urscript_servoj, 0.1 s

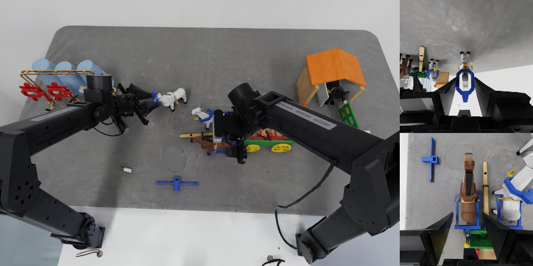R joints 32 101 69 -46 -17 -59, 279 -79 63, -1 34 -94, 100 4 0, 63. L joints -4 98 53 1 38 -148, 410 158 97, 50 -65 -57, 79 61 0, 38. Camera 3 -16 717, 43 3 -90, 3 -100 -2
servoj([0.5595, 1.7550, 1.1976, -0.8055, -0.2972, -1.0250]) # right
rq_move(80) # right
servoj([-0.0727, 1.7167, 0.9235, 0.0173, 0.6573, -2.5790]) # left
rq_move(148) # left

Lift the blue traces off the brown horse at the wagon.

servoj([0.5637, 1.7671, 1.1861, -0.7804, -0.2937, -1.0144]) # right
rq_move(79) # right
servoj([-0.1085, 1.7337, 1.0024, -0.0982, 0.5949, -2.5782]) # left
rq_move(181) # left
